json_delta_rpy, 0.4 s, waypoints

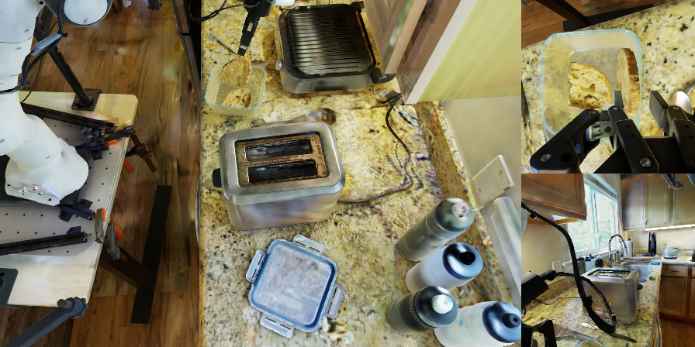R 497 333 121, -33 -27 -91, 9 95 -31, 34. Camera 578 -461 883, -2 46 -89, 100 3 -1

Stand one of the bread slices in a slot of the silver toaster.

{"arm": {"position": {"x": -12.4, "y": -10.4, "z": -34.1}, "rotation": {"roll": 1.1, "pitch": -0.4, "yaw": 2.5}, "grip": 0.38}}
